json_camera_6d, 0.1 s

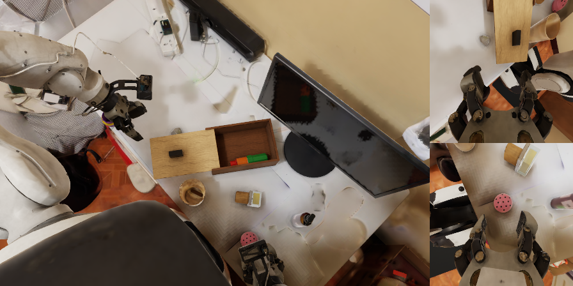R 112 308 933, -22 -37 90, 94 -33 9, 70. L -213 -47 952, 52 48 71, 11 78 -62, 78. Camera 1041, 0 -27 -96
{"right": {"position": [0.112, 0.308, 0.933], "rotation": [-0.268, -0.866, -0.423, 0.938, -0.334, 0.091], "gripper": 0.070}, "left": {"position": [-0.213, -0.047, 0.952], "rotation": [0.848, -0.400, -0.349, 0.113, 0.778, -0.617], "gripper": 0.078}}

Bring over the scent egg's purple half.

{"right": {"position": [0.112, 0.308, 0.933], "rotation": [-0.268, -0.866, -0.423, 0.938, -0.334, 0.091], "gripper": 0.071}, "left": {"position": [-0.226, -0.050, 0.957], "rotation": [0.857, -0.383, -0.344, 0.120, 0.798, -0.591], "gripper": 0.078}}
